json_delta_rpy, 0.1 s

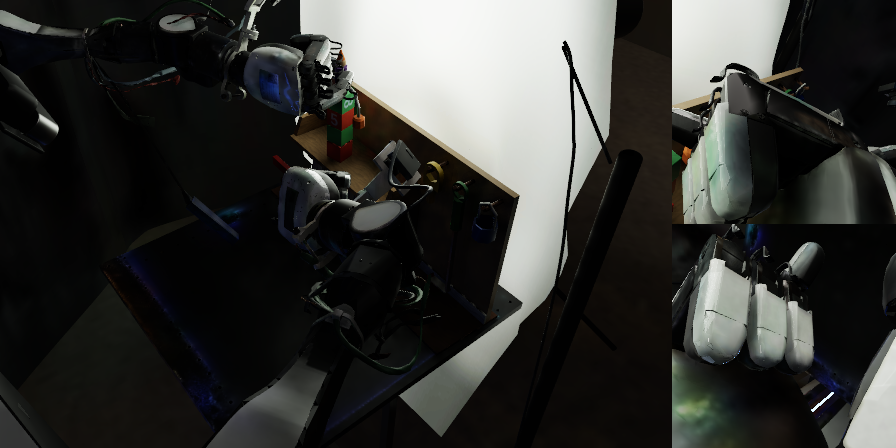R 468 -128 213, 41 8 -91, 18 -98 0, 43, tips 36 105 66, 38 36 73, 24 73 2, 39 70 -12, 51 69 -27. L 597 61 313, 93 -4 -36, -3 -100 3, 17, tips 12 -96 85, 10 -53 86, 14 -77 23, 30 -77 13, 48 -76 3. Camera 55 -595 775, 47 58 -67, 77 -63 0

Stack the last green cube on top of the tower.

{"right": {"grip": 0.49}, "left": {"rotation": {"roll": -0.2, "pitch": 0.1, "yaw": 0.1}, "grip": 0.38, "thumb": {"thumb_x": -0.4, "thumb_y": -2.0, "thumb_z": 0.5}, "index": {"index_x": -0.1, "index_y": 1.5, "index_z": 0.5}}}
